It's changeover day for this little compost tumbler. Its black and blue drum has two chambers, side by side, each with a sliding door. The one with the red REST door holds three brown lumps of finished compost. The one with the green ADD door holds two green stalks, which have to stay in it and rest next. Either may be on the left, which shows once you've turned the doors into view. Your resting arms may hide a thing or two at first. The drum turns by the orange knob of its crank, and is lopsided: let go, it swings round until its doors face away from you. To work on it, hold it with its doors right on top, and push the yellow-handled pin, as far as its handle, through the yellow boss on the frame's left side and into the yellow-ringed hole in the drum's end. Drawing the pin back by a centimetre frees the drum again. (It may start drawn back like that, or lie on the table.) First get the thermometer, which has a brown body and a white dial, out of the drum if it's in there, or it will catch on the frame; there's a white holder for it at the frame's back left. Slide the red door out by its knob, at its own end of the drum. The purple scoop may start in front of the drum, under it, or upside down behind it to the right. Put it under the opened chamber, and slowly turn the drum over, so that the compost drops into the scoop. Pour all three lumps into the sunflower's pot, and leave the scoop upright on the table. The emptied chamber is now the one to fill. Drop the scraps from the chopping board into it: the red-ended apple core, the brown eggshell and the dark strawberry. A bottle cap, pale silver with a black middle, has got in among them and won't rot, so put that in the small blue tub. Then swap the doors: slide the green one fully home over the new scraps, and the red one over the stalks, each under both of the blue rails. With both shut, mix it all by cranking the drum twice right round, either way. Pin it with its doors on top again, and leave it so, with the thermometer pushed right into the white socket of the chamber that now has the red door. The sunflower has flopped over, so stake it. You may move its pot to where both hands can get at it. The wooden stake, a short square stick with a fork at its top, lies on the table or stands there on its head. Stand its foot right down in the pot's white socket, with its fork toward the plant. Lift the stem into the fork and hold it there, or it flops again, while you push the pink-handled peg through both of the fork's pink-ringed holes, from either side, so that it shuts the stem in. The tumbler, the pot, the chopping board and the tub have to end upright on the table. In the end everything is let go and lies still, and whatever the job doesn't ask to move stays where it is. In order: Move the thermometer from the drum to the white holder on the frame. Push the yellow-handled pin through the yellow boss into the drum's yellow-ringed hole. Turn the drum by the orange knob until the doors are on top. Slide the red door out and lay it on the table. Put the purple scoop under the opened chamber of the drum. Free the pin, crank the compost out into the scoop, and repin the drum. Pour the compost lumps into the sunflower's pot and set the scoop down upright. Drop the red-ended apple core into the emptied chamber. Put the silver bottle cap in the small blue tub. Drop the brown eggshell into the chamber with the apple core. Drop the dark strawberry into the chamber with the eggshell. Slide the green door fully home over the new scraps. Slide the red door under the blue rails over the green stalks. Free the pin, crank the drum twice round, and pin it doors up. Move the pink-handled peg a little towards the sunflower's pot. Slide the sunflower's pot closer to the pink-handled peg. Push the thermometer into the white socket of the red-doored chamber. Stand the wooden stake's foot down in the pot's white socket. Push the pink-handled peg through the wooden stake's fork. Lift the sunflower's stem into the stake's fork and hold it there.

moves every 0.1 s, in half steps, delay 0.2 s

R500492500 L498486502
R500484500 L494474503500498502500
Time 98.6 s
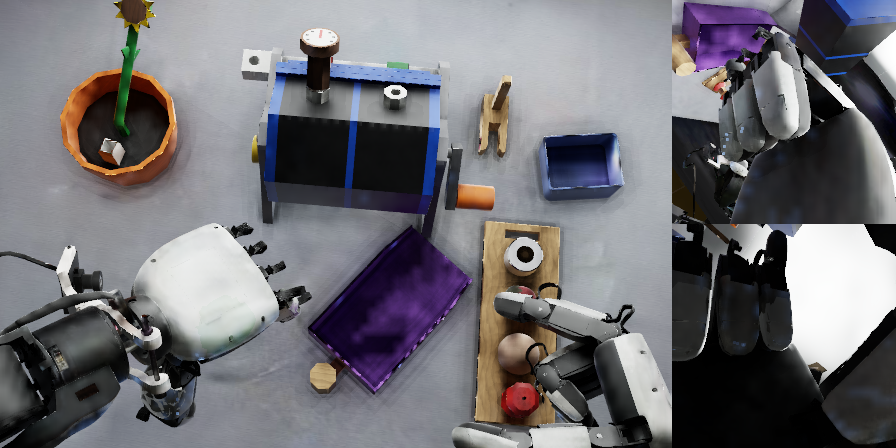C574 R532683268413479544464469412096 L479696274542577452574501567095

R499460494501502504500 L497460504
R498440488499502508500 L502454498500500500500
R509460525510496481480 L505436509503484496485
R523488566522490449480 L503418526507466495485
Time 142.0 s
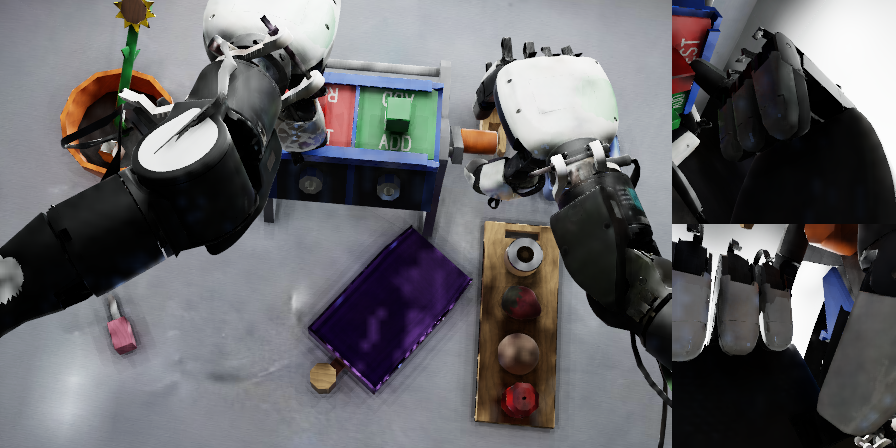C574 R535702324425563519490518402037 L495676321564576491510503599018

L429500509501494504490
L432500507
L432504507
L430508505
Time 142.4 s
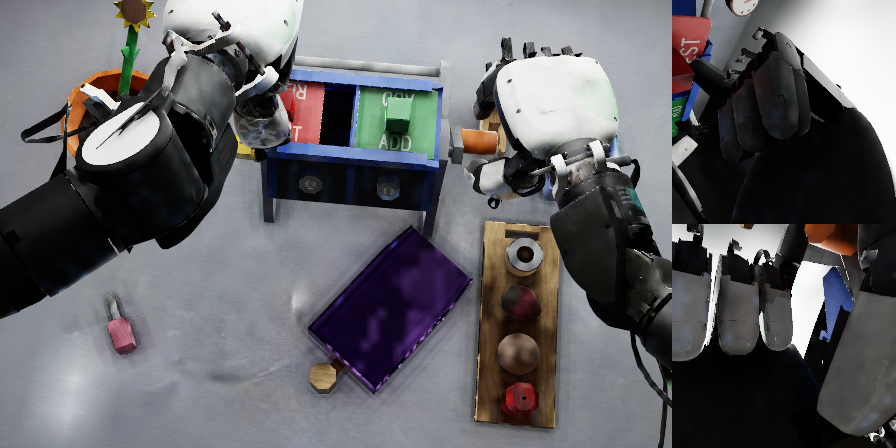C574 R535702324425563519490518402037 L488676322564576491511503599018

L440490506
L450470504
L472472506
L493482505
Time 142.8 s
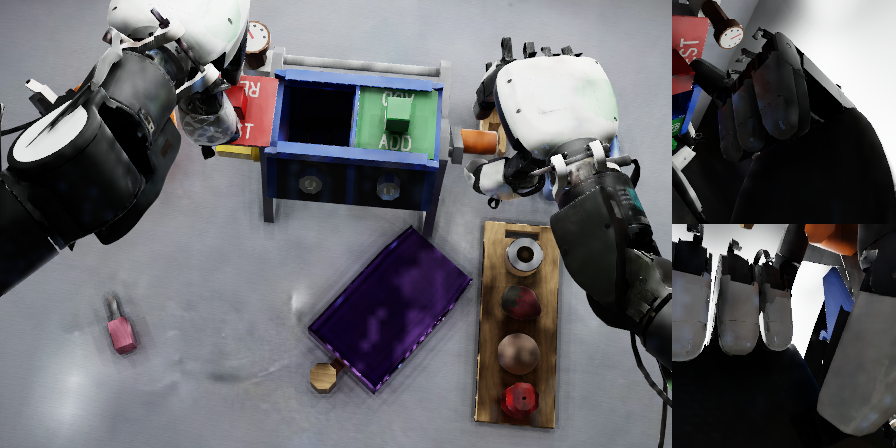C574 R535702324425563519490518402037 L477676322563577490510504599018

L498494500
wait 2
L497500494504510528490
L495502489509518557490
L505518461511510573490
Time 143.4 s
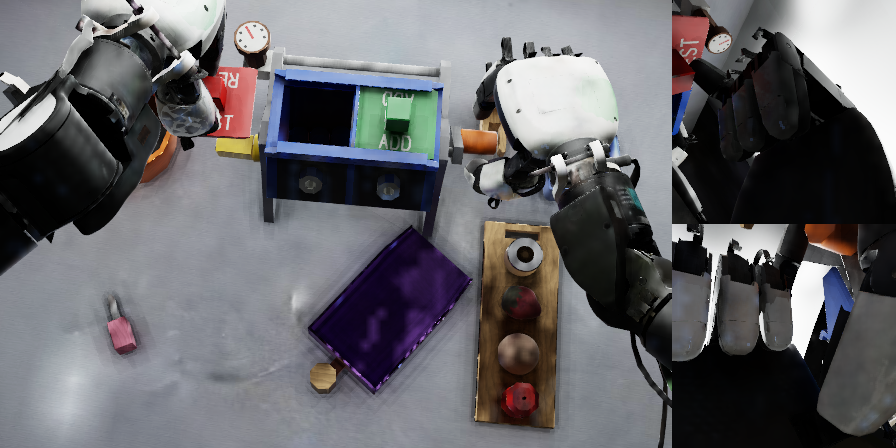C574 R535702324425563519490518402037 L473674323560580492509503599018

L517536431514502579490
L512568406513478525490
L501590395516460468490
L461600400506460455490
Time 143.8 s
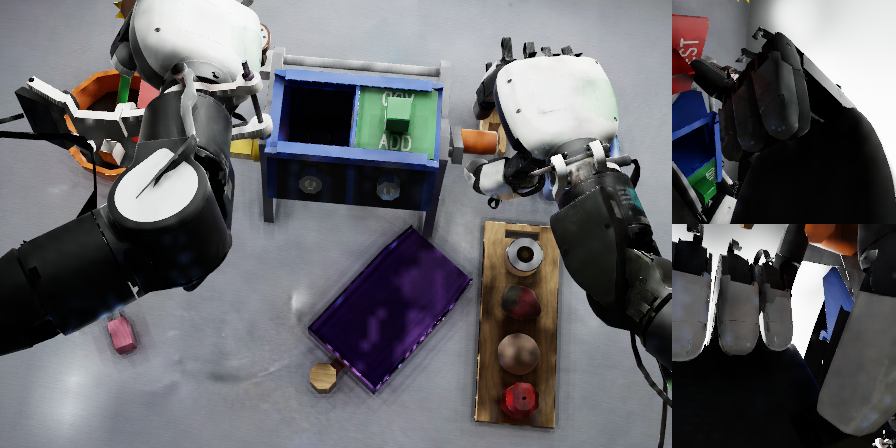C574 R535702324425563519490518402037 L471677318521598503508495600018

L436604409501460458490
L439608419495468464490
L445614420490476473490
L465602450490484485490
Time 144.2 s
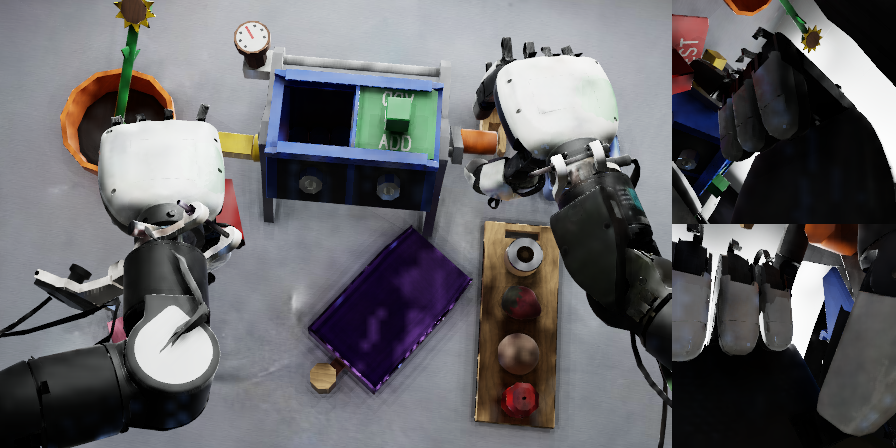C574 R535702324425563519490518402037 L469696301552583520476492597018

L479590477490490497490
L496556499
L500534500499502504490
L502518500
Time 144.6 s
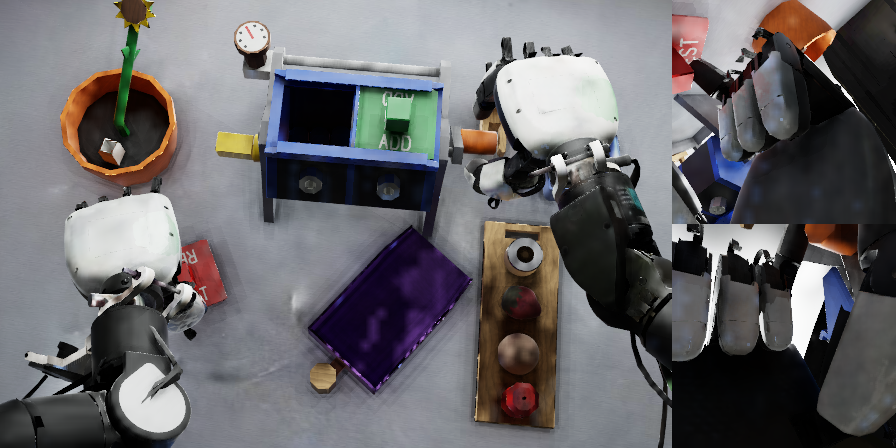C574 R535702324425563519490518402037 L463715293558578521465501594018

L502512500
L500506500500500500525
L500502500500500500525
L500500500500500500517
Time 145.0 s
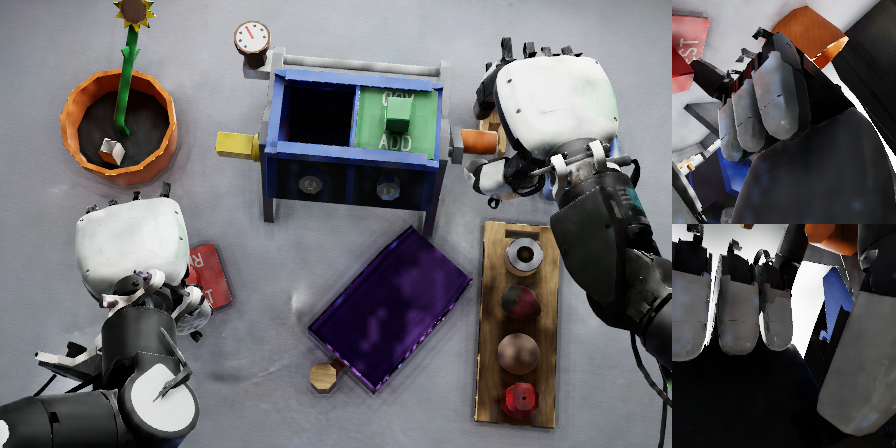C574 R535702324425563519490518402037 L464717293558579521466500594018

L500500500500500500511
L500502500500500500508
L498500500500500500506
L500500500500500500505
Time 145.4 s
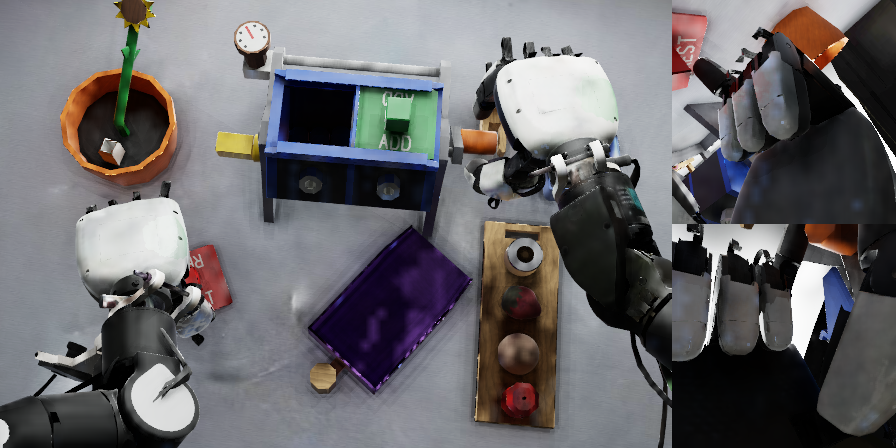C574 R535702324425563519490518402037 L464717293558579521466500594031

L500500500500500500505
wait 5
L496494499
L491488495
L479476495502496500500
L467464494504492498500
L470444486497510504505
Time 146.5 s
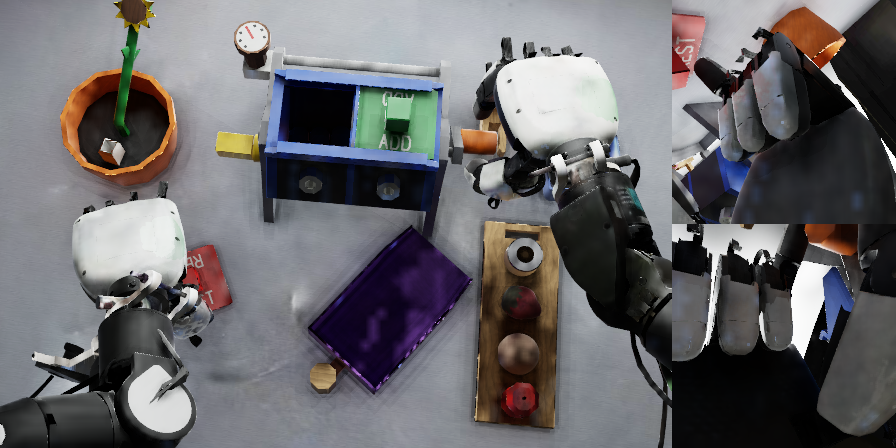C574 R535702324425563519490518402037 L463716293558579521466500594032

L473426479490530513505
L506442485484560518505
L529470492481580525505
L547486492485588522505
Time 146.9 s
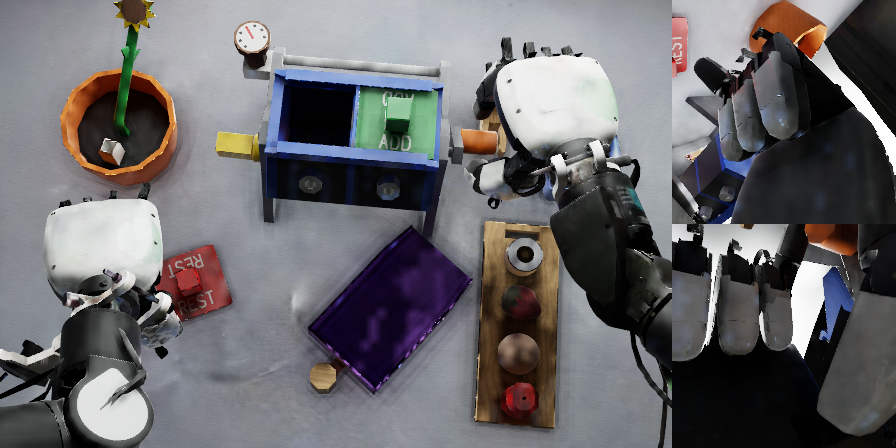C574 R535702324425563519490518402037 L459707289553585507481504598033

L555486491492588517505
L551486485500588514505
L548488484506588513505
L546490480511588511505
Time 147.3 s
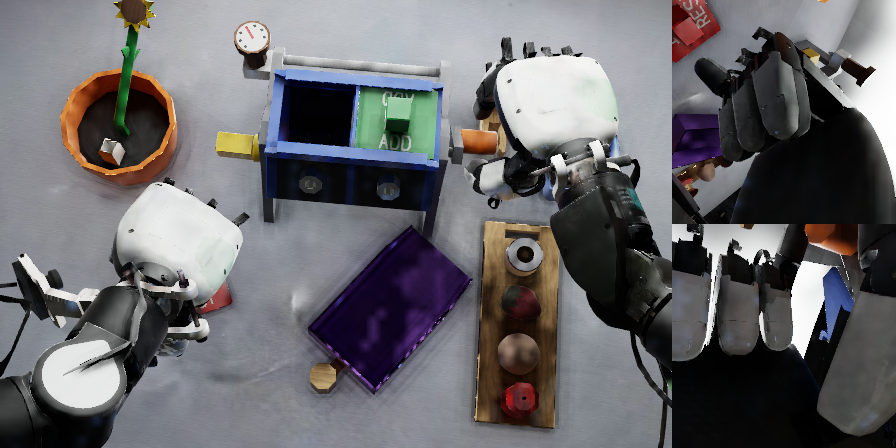C574 R535702324425563519490518402037 L467704286528592472541515590033

L552488477515588506505
L547490474519586506505
L547492472520584501505
L542494468524584499505
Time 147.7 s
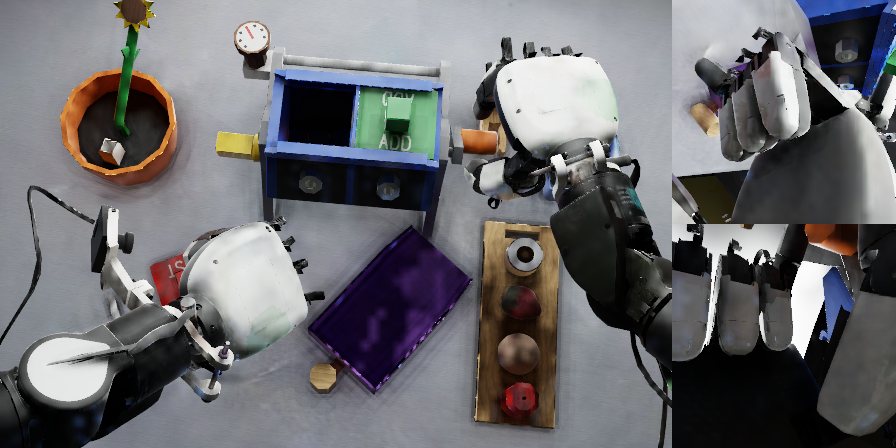C574 R535702324425563519490518402037 L478701282498597477589512543034

L540496469526584495505
L538494467529582488505
L540492465530582484505
L547492446527584476506
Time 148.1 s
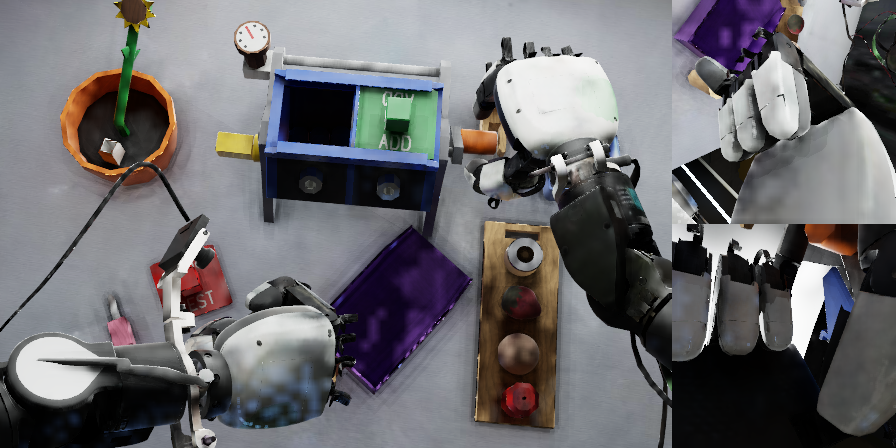C574 R535702324425563519490518402037 L487699277494600504599507485035

L558490434526588468506
L539524455512562480505
L512558486499534494505
L501548506500514500505
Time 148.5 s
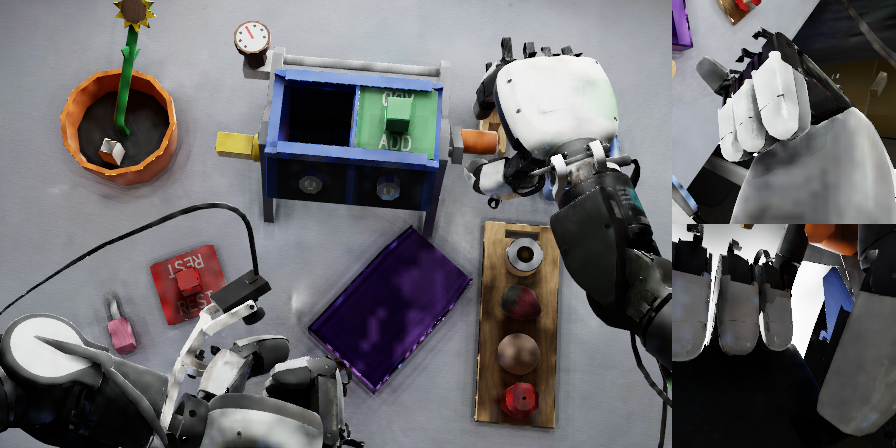C574 R535702324425563519490518402037 L496697268515597520579500439036

L501522504498504500505
L504504498
L504500498
hold
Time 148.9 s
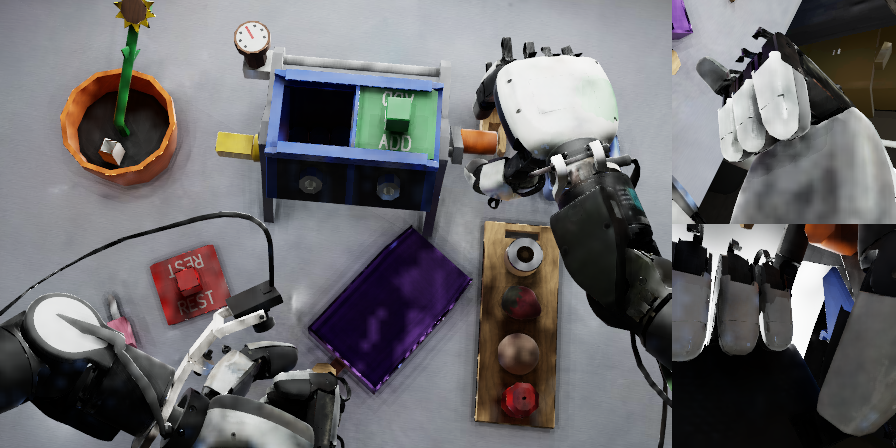C574 R535702324425563519490518402037 L496704267518597518573500431037

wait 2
L505516505
L509534509
L511538509
L509534507
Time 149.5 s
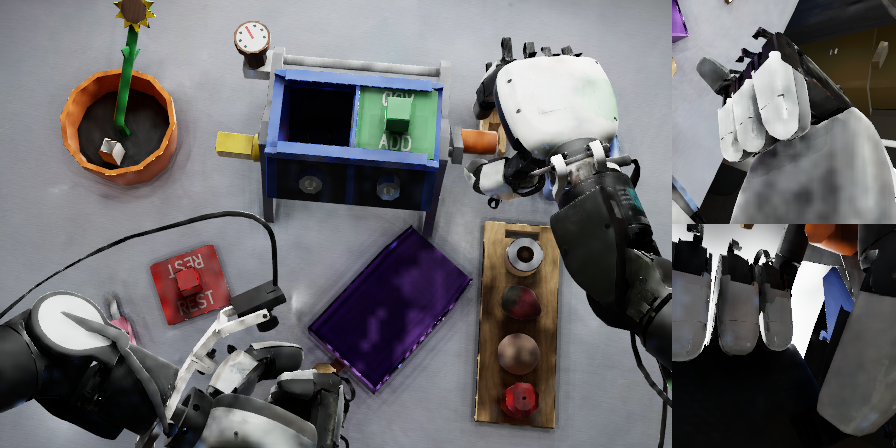C574 R535702324425563519490518402037 L497706268519596518573499431037

L507522505
L502516504
L502508500502500500461
L500504498502500500461
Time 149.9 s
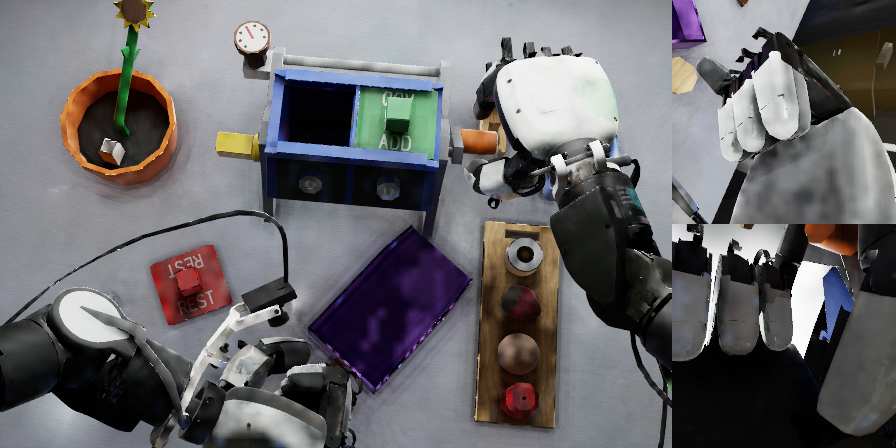C574 R535702324425563519490518402037 L498711270519597518572499431037

L500502498500500500477
L500502498500500500483
L500500498500500500483
L500500498498500500483
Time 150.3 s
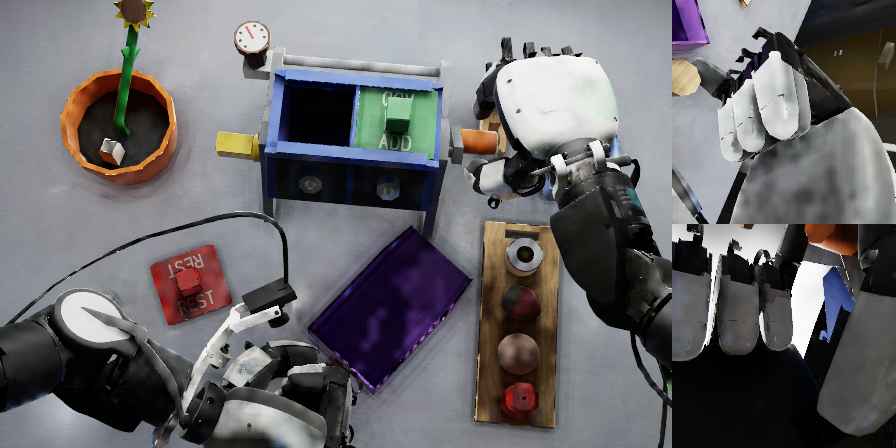C574 R535702324425563519490518402037 L498711270519596519572500431021

L500490500
L500480500
L500468500
L498460502
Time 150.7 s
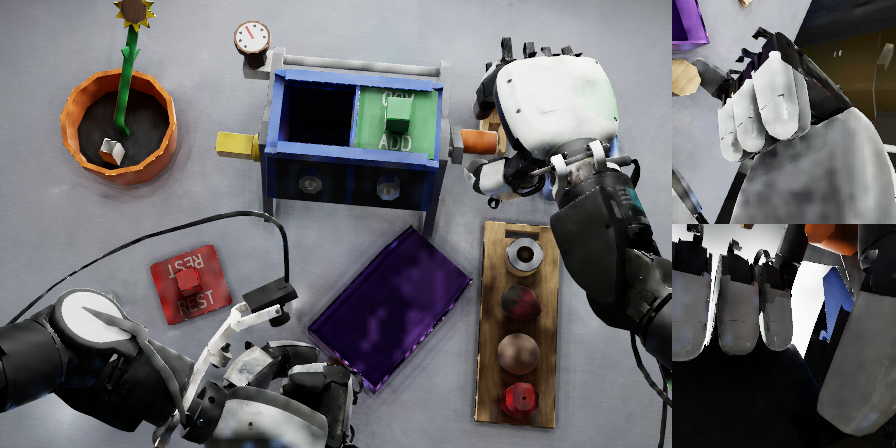C574 R535702324425563519490518402037 L498711270518597518573499431021

L501470504
L501484504
L498494502
L498496502
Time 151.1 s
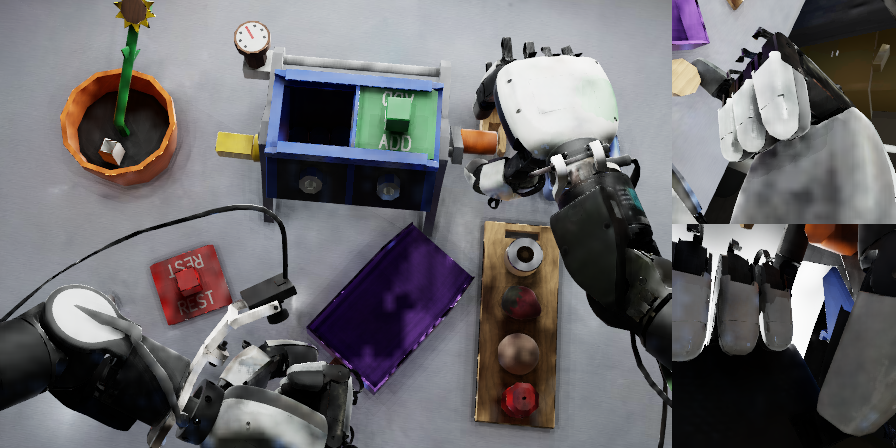C574 R535702324425563519490518402037 L498706269518597518573499431021

L498496502
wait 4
L490490483499482504490
L480480468495464507490
L476492437493456507490
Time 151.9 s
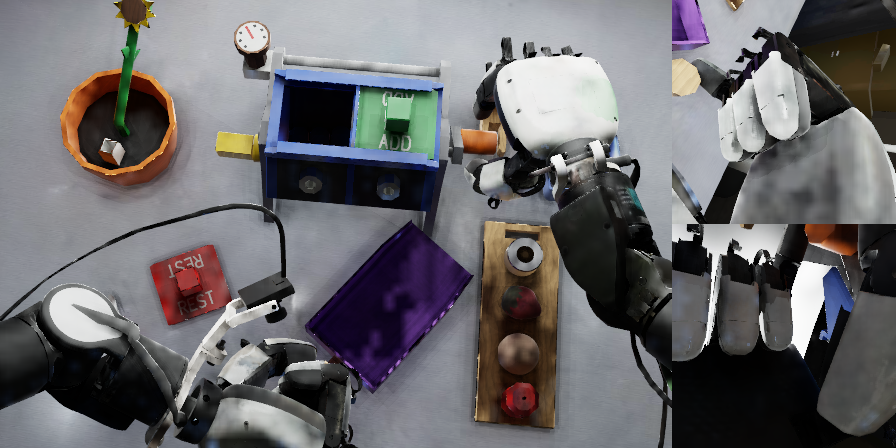C574 R535702324425563519490518402037 L498705270517597519575500434021

L473512419497452508490
L479518418497458508490
L489516417493468507490
L504500435494470503490
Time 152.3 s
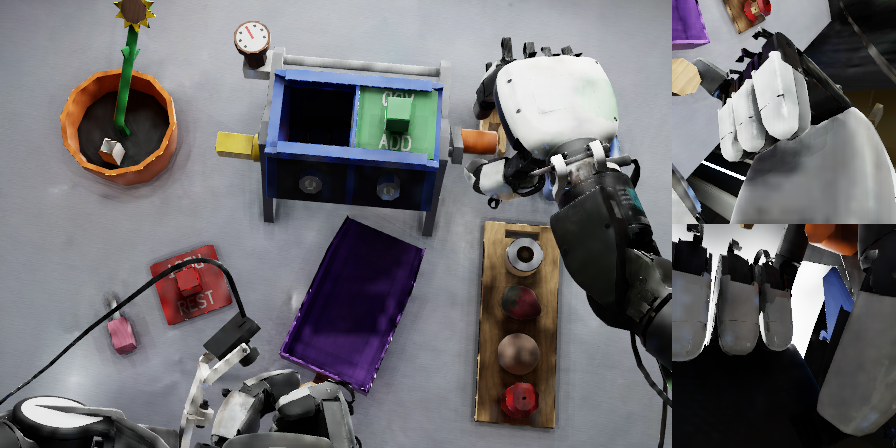C574 R535702324425563519490518402037 L495703263510596524593500462021

L513490444498468498490
L534480482497478494490
L549474520497486492490
L541498549503494494490
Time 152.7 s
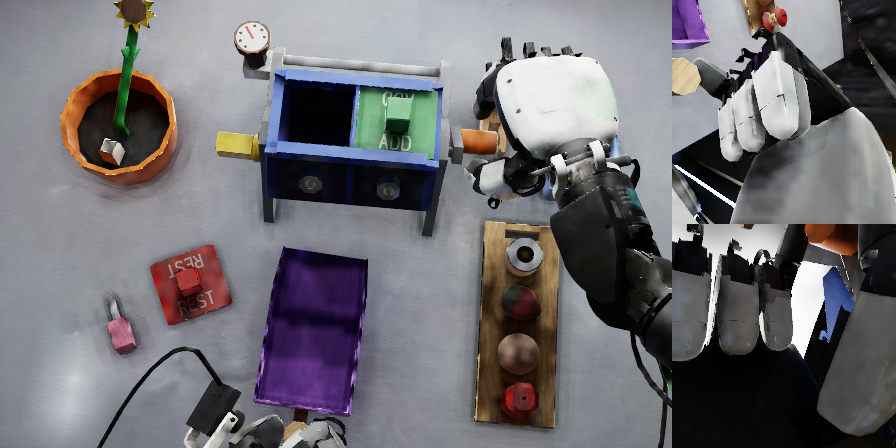C574 R535702324425563519490518402037 L494703254501597524599502488021

L527530551
L508534531
L500520512
L502506500
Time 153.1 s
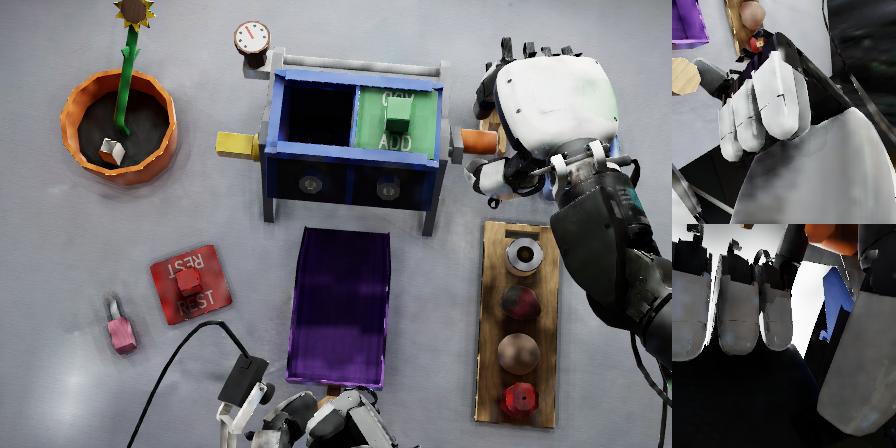C574 R535702324425563519490518402037 L500703263504596527600499492021

L504502498
hold
hold
hold
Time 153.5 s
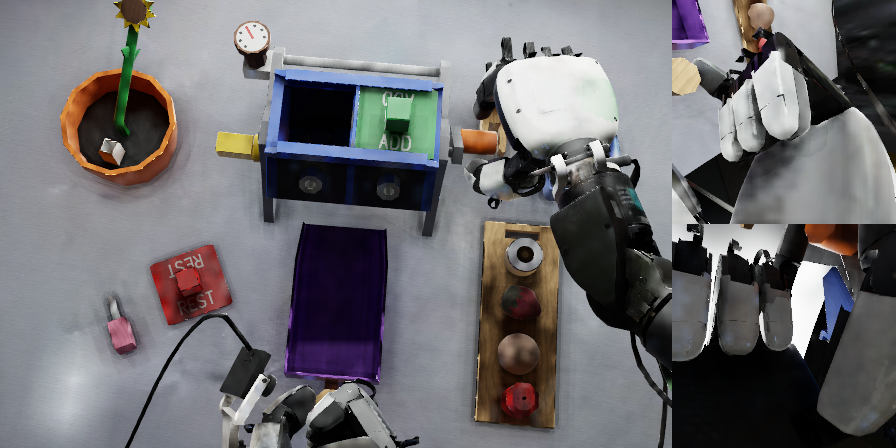C574 R535702324425563519490518402037 L500705263503596526600499491021

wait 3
L497506523
L495512543
L493518568
L492518578
L494516577
L492514576
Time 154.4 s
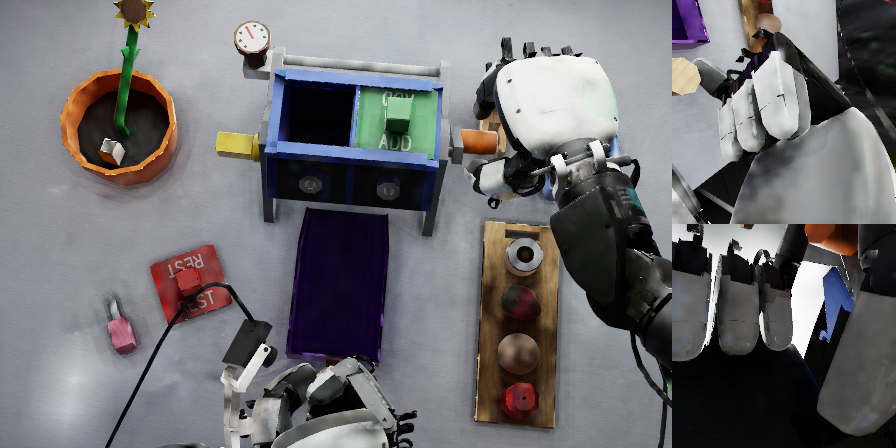C574 R535702324425563519490518402037 L499708270504597525600499490021

L491508574
L491504572
L491500568
L492498564
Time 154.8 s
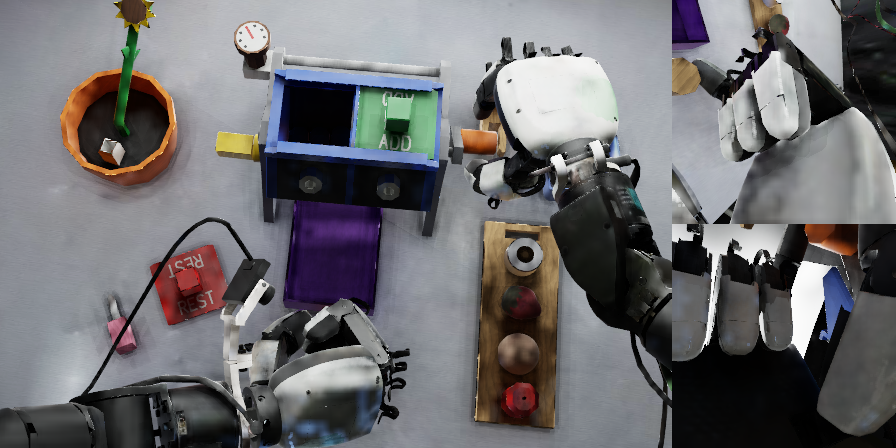C574 R535702324425563519490518402037 L498710282503597525600499490021

L491500554
L488500548
L491504527
L497508510
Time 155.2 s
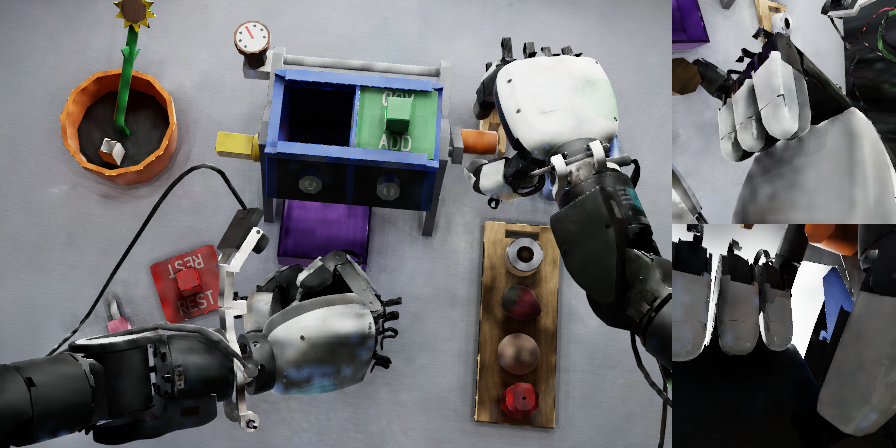C574 R535702324425563519490518402037 L496711293503597526600500491021

L502508500
L504506498
L502504498498500500524
L500502500500498500524
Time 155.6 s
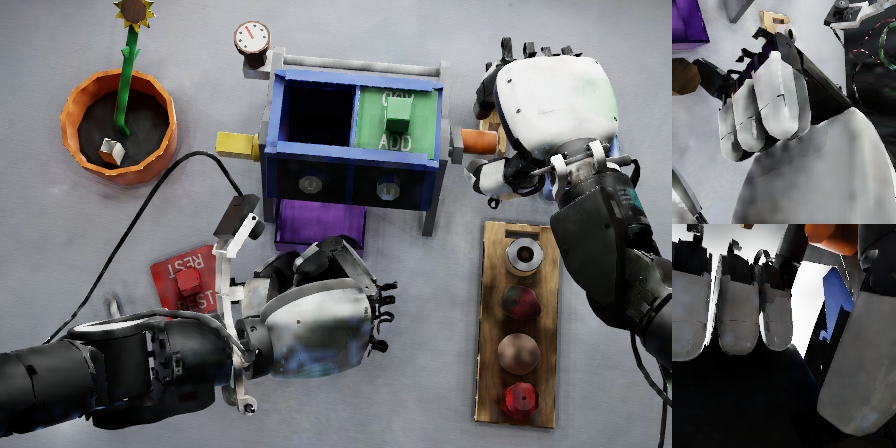C574 R535702324425563519490518402037 L497711295503596527600499491021

L498502500500498500520
L500502498498500500512
L498502500498500500508
L498498502500500500506
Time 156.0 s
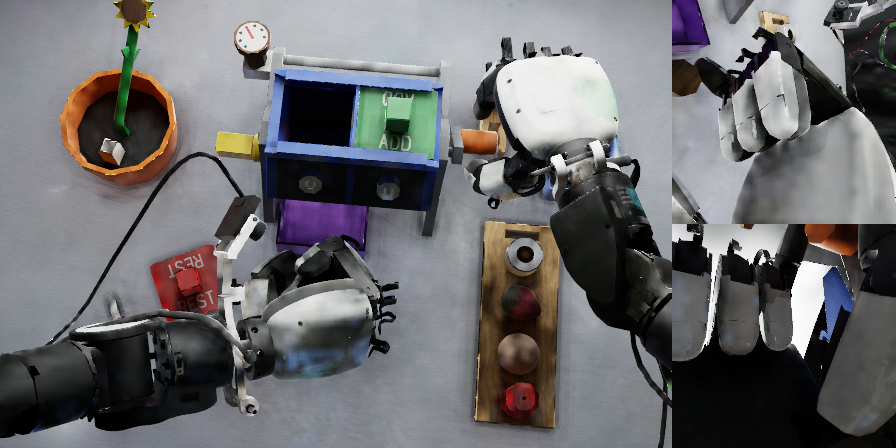C574 R535702324425563519490518402037 L497712295503596527600499492032

L498498502500500500505
L498500502500500500505
L500500500500500500505
L500500500500500500505
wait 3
L500492498
L499484496
L498472488502502502500
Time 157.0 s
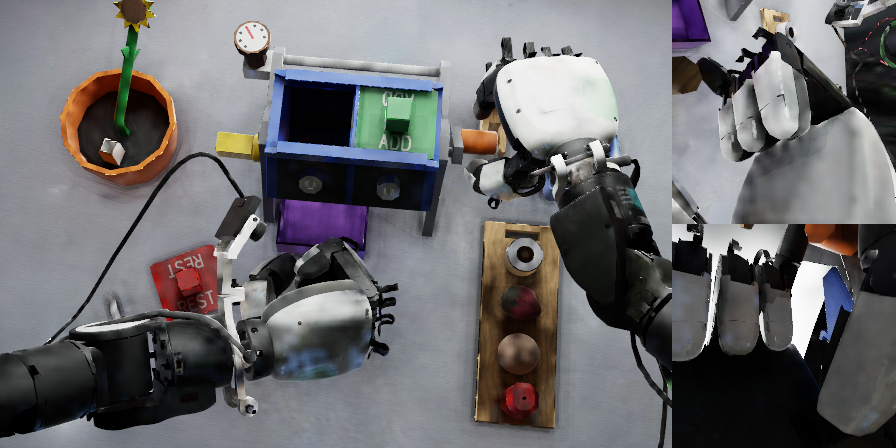C574 R535702324425563519490518402038 L497712295503597526600499491035

L502460484504504501500
L496432472495494495500
L491410465488484487500
L470410484470458484500
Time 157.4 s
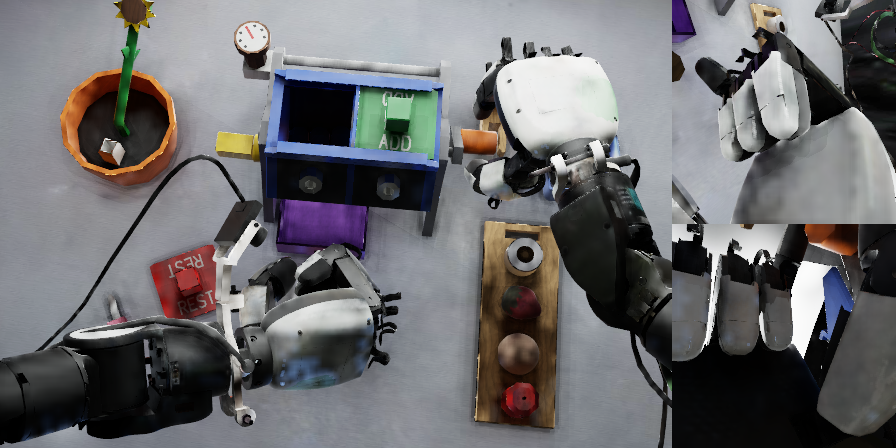C574 R535702324425563519490518402038 L497707292503597526600500491035

L450422506451434482500
L426422536453428478500
L414414551458430471500
L400428571459428463500
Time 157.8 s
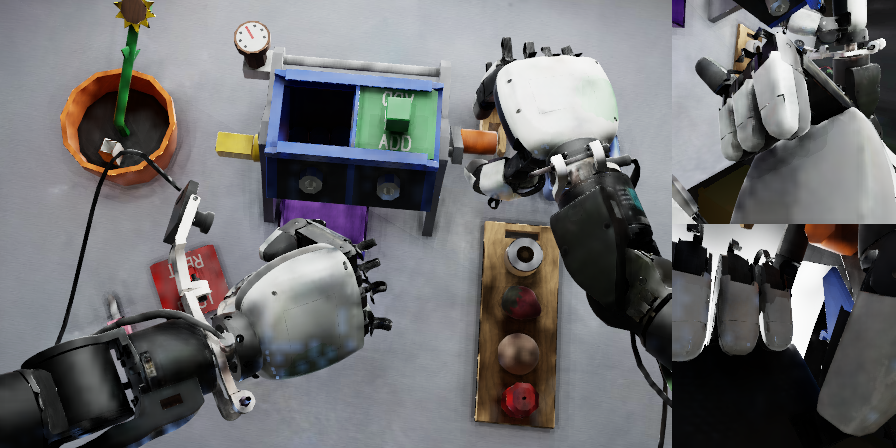C574 R535702324425563519490518402038 L491692290512599500595489528035

L398444584458424455500
L402490601460422459500
L413528610461424465500
L445556608466418472500
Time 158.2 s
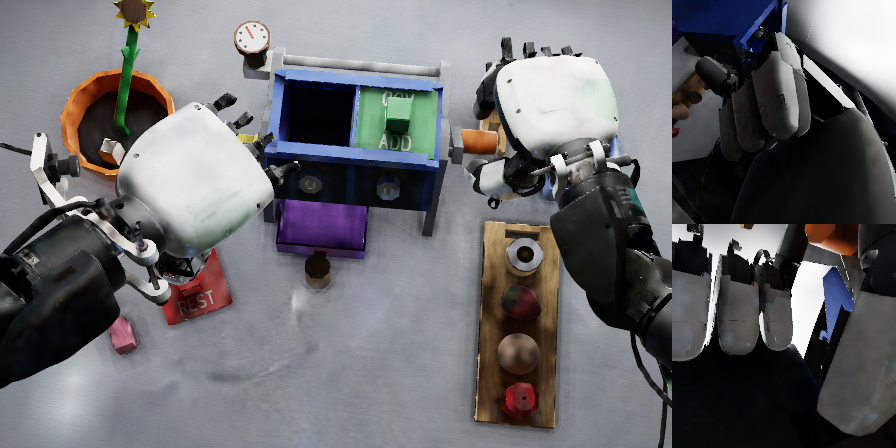C574 R535702324425563519490518402038 L475681301547586480564482575035

L477570604471414478500
L528568561481450490500
L565564522488490502500
L560540498494504501500
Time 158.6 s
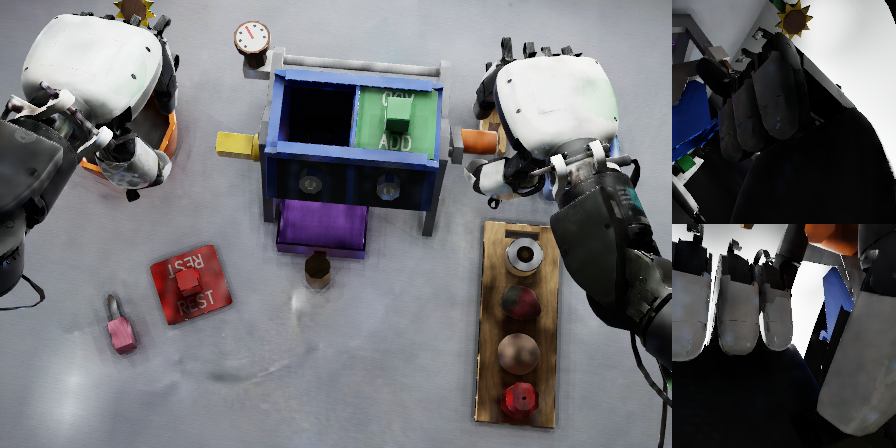C574 R535702324425563519490518402038 L463690321570571497509495599035

L532518496
L508506499
L494502503
hold
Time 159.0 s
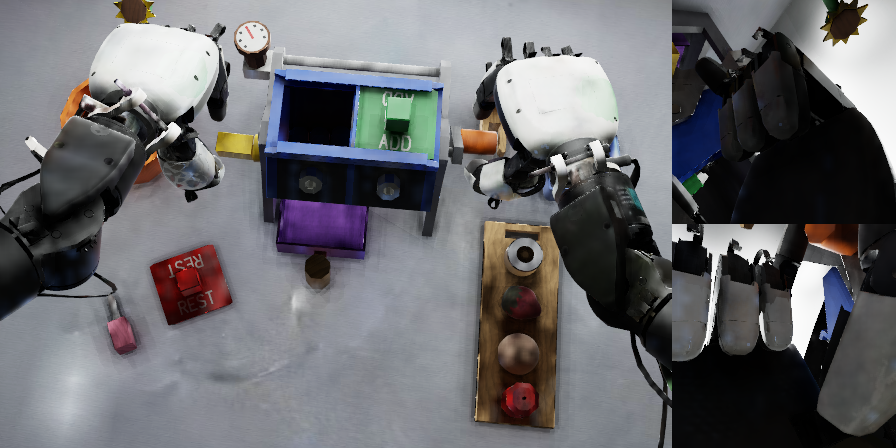C574 R535702324425563519490518402038 L473696322571570494510499600035

hold
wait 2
R501506496 L510512499502500500500
R501512494 L518526500506502499500
R501510494 L522532495
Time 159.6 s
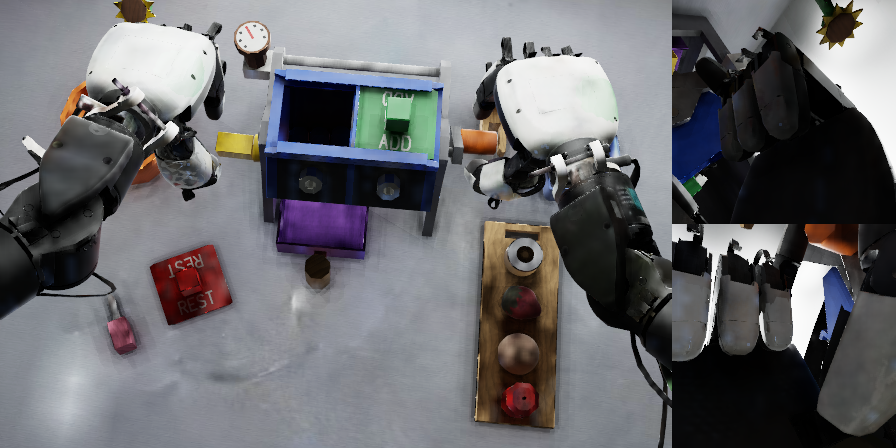C574 R535702324425563519490518402038 L472697322571571495509498600035

R501506496 L523532491500502502500
L517520494
L512514496
R500500500498500500460 L506506499502500500463
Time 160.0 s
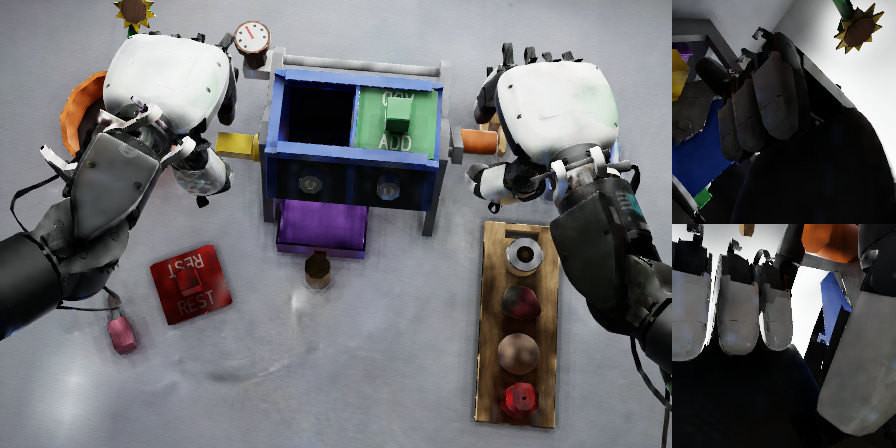C574 R536703323425563519490518402038 L475702322570571497509495599035

R500502500498500500460 L502502500502500500463
R500500500500500500478 L502502498500500500479
R500500500500500500486 L502502498500500500487
R500500500500500500486 L502502500500500500487
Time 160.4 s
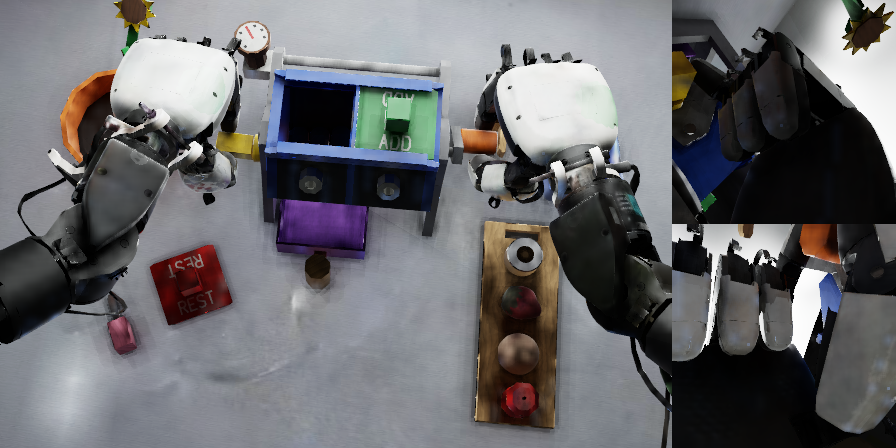C574 R536704323425564519490518402018 L476702322570571498509494599017

R500500502500500500486 L502502500500500500487
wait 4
R500498502 L500500498500500502490
R501496504
R501498504 L496500499501500504490
R501498504 L492500501
L488500502
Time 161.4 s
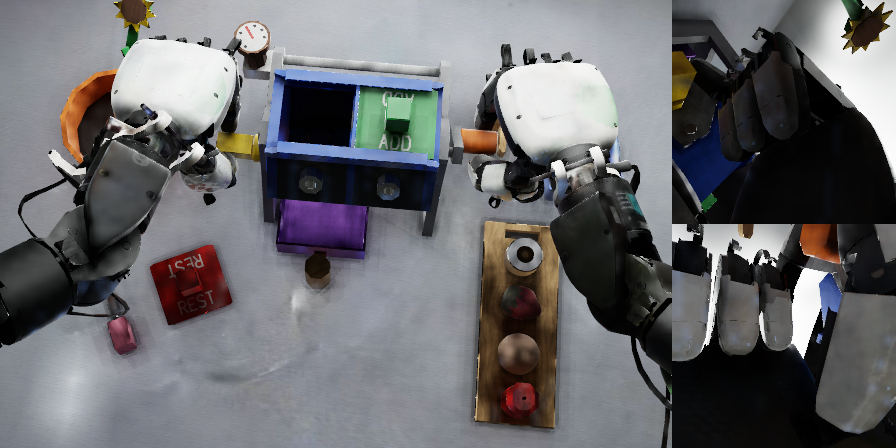C574 R536704323425563519490517402018 L476702322570572498509494599017

L486500502
L484500502
L484500500
L484500500
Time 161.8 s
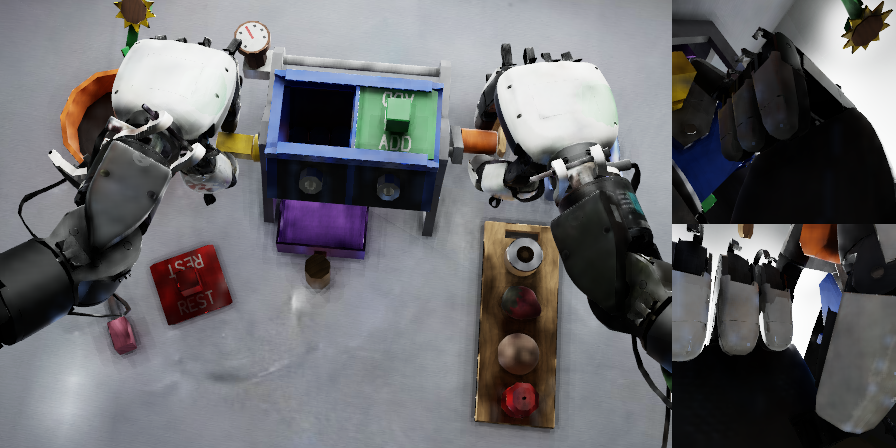C574 R536704323425563518490517402018 L476702322570572498509494599017

L484500502
L484500502
L484500502
L484500502
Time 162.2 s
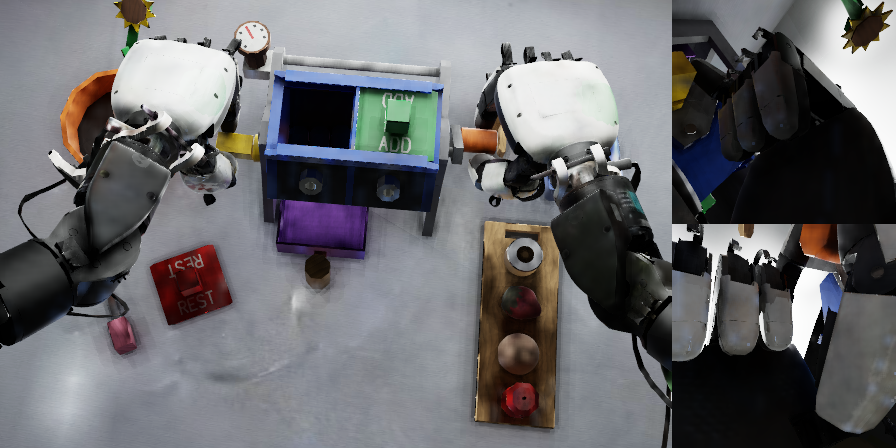C574 R536703323425563518491517402018 L476702322570572498509494599017

L486500502
L488500502
L494500501
hold
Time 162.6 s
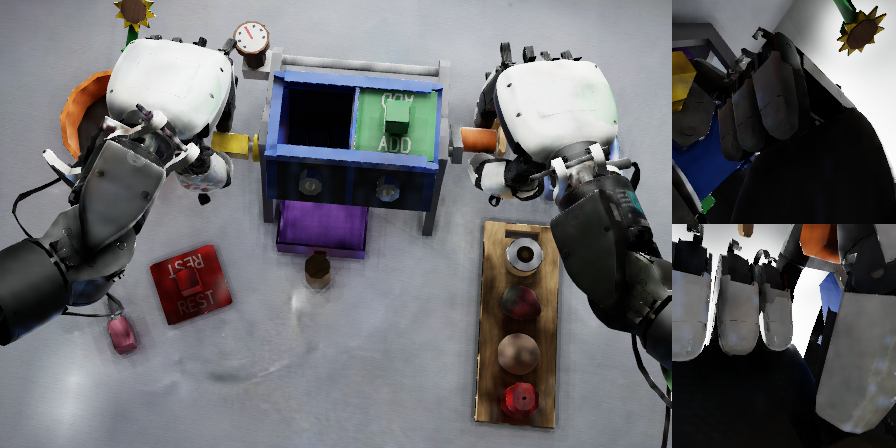C574 R535703323425564518491517402018 L474702322569572498509494599017

L506498499
L508498499
L506498499
L506498499
L504498501
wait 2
R501492508 L502498498500500502490
R502484516 L500498498499500506490
R503468522
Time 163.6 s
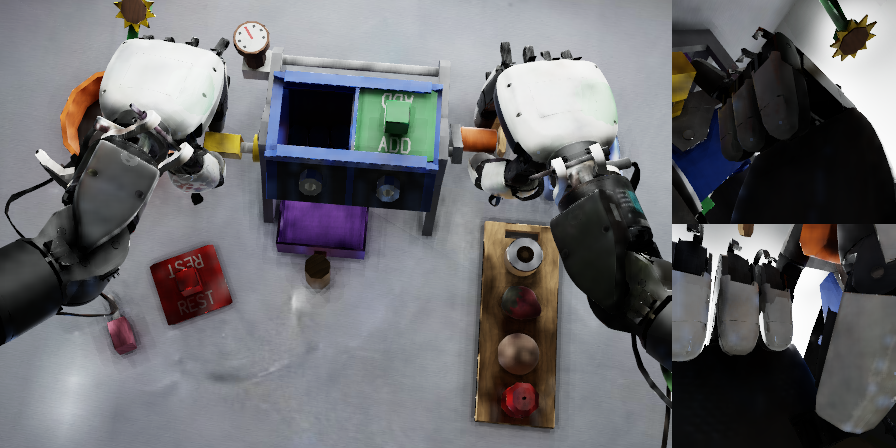C574 R536703323425564518491517402018 L473702322568573499508494599017

R503456524 L504498499
R502446516 L504498498500502502490
R497442506
R497446494
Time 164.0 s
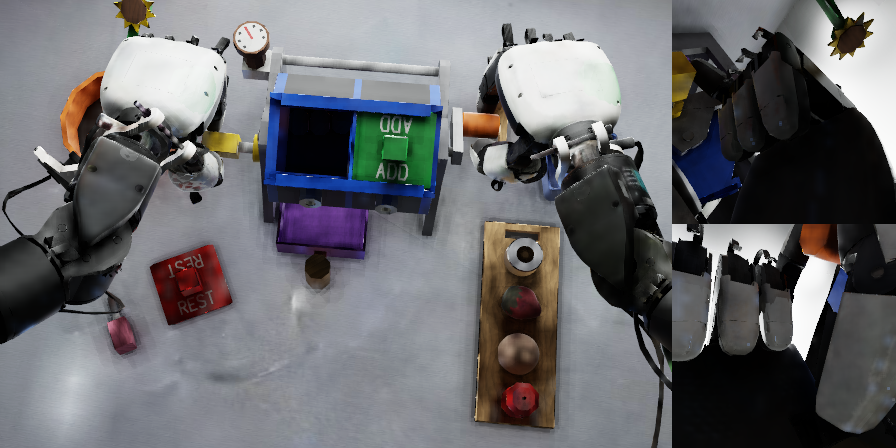C574 R536699326426565518491516402018 L472702322566575498509495599017

R498452484
R497462480
R497474480
R498482482
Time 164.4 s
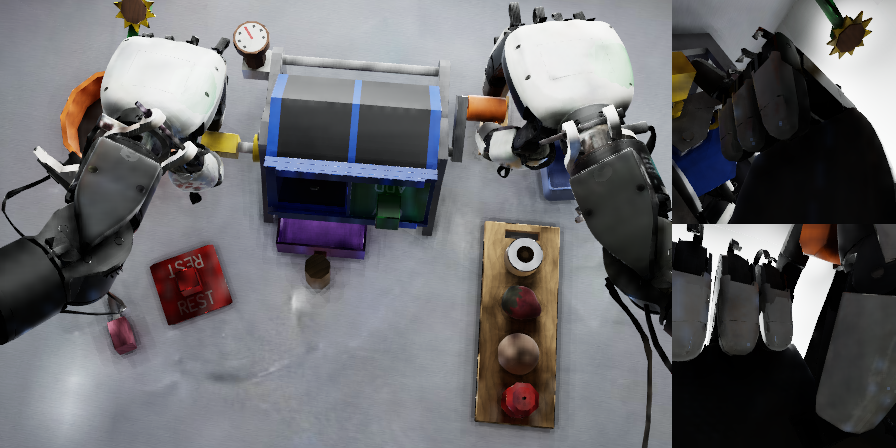C574 R536691325426565519491518402018 L472702322566575499509494599017

R498486482
R498488482
R497488480
R497490480
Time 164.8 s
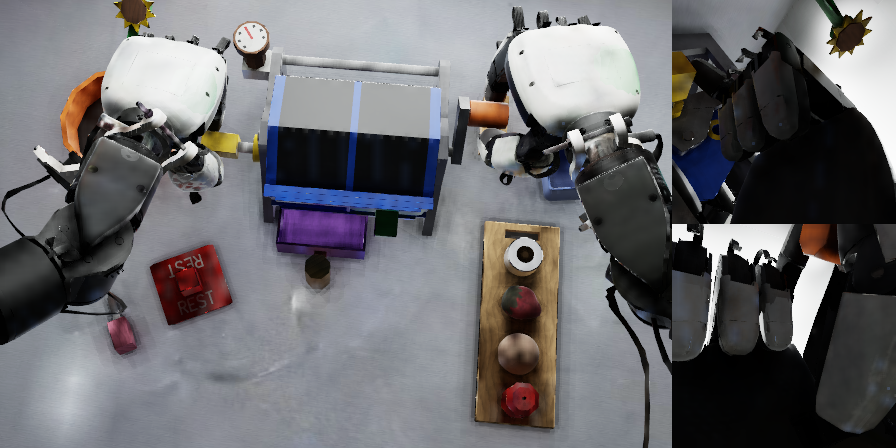C574 R535688322426564519491519402018 L472702322565576499509494599017

R497492480
R497494480
R497496478
R497498478
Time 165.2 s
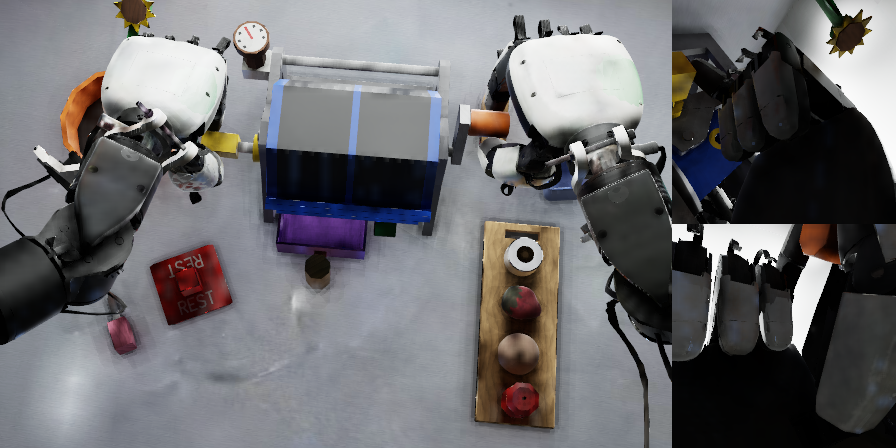C574 R535686320426564519491519402018 L472702322565576499509494599017

R497498478
R497500478
R497502478
R497504480
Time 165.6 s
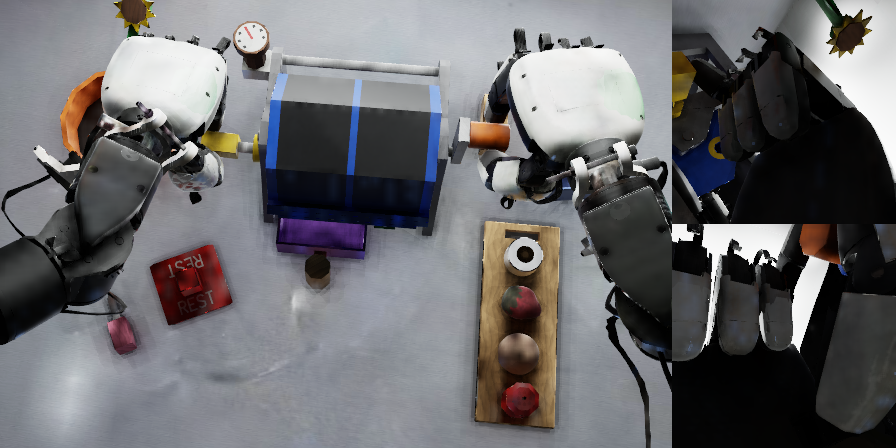C574 R535686317426564519491519402018 L472702322565576499509494599017

R497504480
R497506480
R497508480
R497508480
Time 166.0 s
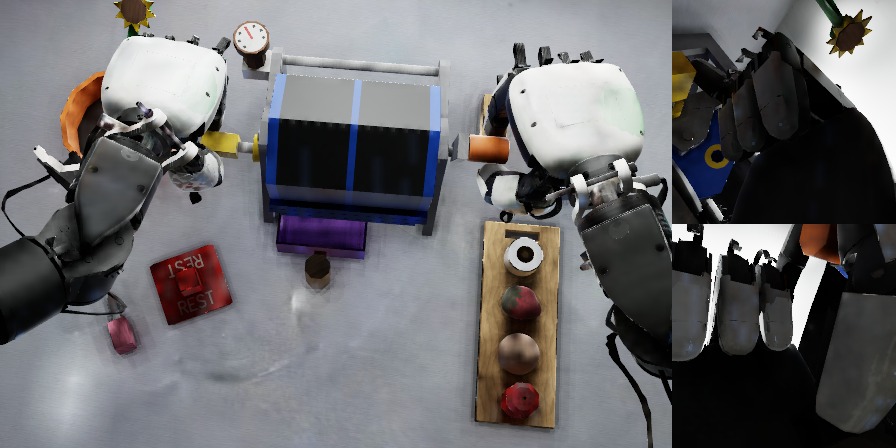C574 R535686314426564520490519402018 L472702322565576499509494599017

R497510480
R498512482
R500514484
R500514484
